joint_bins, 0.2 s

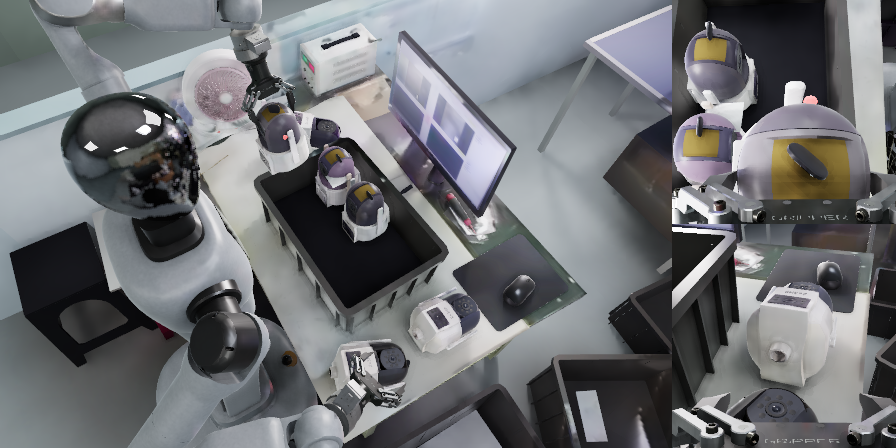R joints -121 74 71 136 20 -33 -38, 297 -331 183, 78 23 -58, 26 -96 -2, 102. L joints 61 51 -16 -109 -71 1 71, 332 308 419, 5 -38 -92, -100 -7 -3, 101. Camera 32 -534 1346, 26 45 -85, 87 -49 0

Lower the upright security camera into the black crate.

128 128 128 128 128 128 128 255 153 150 95 118 96 142 100 152
